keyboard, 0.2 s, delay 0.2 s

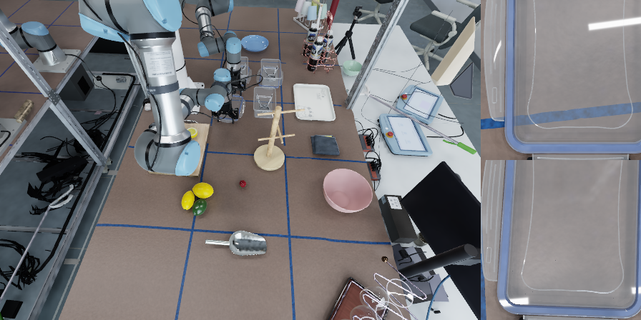R -70 994 953, 1 100 4, 98 -1 -17, 79. L -30 995 1180, -2 100 -5, -98 -1 18, 79. Camera 1002, 1 82 57, 100 -1 0

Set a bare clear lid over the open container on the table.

R> d2 r32 x9 L> d2 r32 x10
